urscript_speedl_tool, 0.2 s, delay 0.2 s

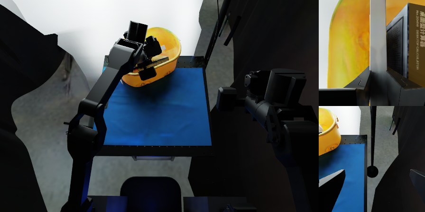R 250 489 283, 2 64 77, 100 0 -3, 85. L -57 614 527, 16 73 67, 36 59 -73, 11. Camera 762, 0 90 43, 100 0 0

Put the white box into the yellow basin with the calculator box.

speedl(in_tool([0.000, 0.000, 0.000, 0.00, 0.00, 0.00]), a=5) # right
rq_move(1) # right
speedl(in_tool([0.010, -0.006, -0.011, 0.01, 0.03, 0.00]), a=5) # left
rq_move(155) # left
